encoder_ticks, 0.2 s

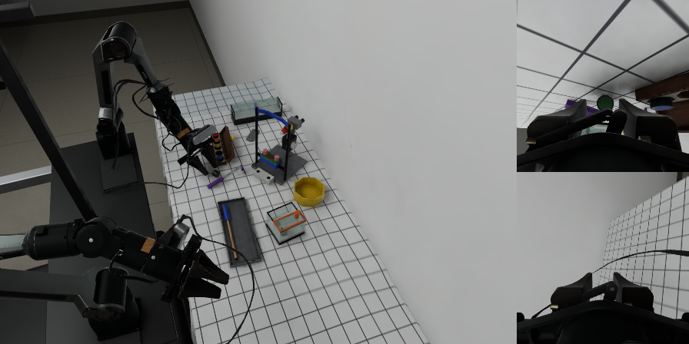R joints -6 30 -25 -42 30 -67, 214 -394 245, 81 -43 -40, -52 -19 -83, 29. L joints -19 102 -22 52 -41 -19, 276 117 26, 43 -62 -66, 81 59 -3, 37. Camera 199 -694 836, 20 67 -72, 96 -28 0
1983,2386,1765,1569,2392,1282,29,1834,3211,1793,2641,1584,1827,37

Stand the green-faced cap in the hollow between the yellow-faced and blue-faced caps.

1983,2386,1765,1569,2392,1282,28,1814,3254,1780,2577,1560,1890,38
